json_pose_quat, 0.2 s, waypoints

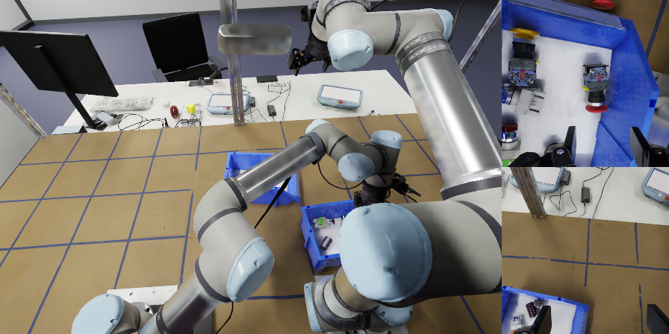R 579 -243 547, 50 0 -87, 9 -99 5, 87. L 233 -422 176, -34 -3 -94, -90 -27 33, 52. Camera -125 -33 915, 66 -1 -75, -5 -100 -3
{"right": {"position": [0.579, -0.243, 0.547], "rotation": [0.012, 0.964, 0.051, 0.259], "gripper": 0.087}, "left": {"position": [0.233, -0.422, 0.176], "rotation": [0.116, 0.786, -0.594, -0.127], "gripper": 0.052}}

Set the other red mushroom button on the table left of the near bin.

{"right": {"position": [0.579, -0.243, 0.546], "rotation": [0.011, 0.966, 0.050, 0.253], "gripper": 0.088}, "left": {"position": [0.225, -0.422, 0.140], "rotation": [0.141, 0.786, -0.586, -0.139], "gripper": 0.034}}
